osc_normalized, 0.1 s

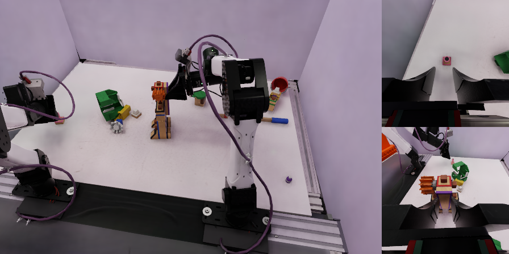R 338 -32 189, -21 96 -15, 98 21 -3, 31. L 273 434 72, 83 27 -49, 30 -95 -1, 48. Camera -346 -219 727, 70 11 -71, 15 -99 0

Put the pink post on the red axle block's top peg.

[0.000, 0.000, 0.000, 0.000, 0.000, 0.000, 0.58, -0.005, -0.003, -0.007, -0.004, 0.004, 0.002, -0.01]
